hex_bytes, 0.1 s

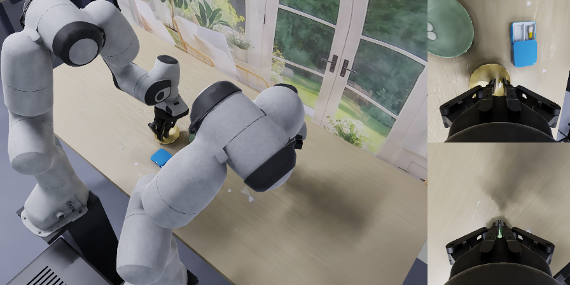R 197 1049 783, 0 100 -3, -13 -3 -99, 5. L -196 1096 948, -14 98 -14, -70 -20 -69, 20. Camera 1122, 0 77 64, 100 0 0

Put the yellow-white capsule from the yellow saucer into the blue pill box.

8037FD801800800800FFF800800800800800800C4C
